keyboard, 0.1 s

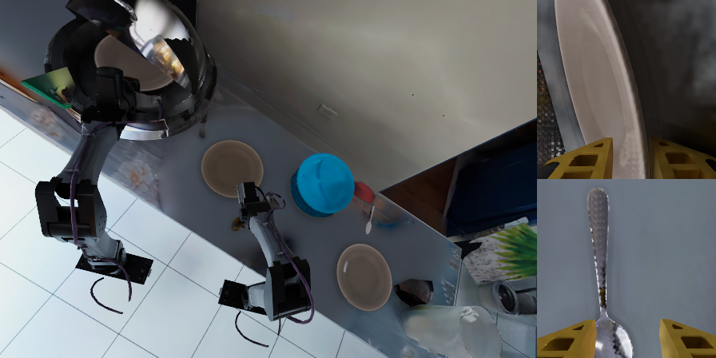R 224 936 230, 32 93 19, 63 -6 -78, 36. L -220 748 573, 7 51 86, -5 86 -51, 18. Camera 988, 26 89 37, 96 -28 0

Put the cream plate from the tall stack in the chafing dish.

R> d3 f9 w4 L> d1 r3 w1 i1 x1
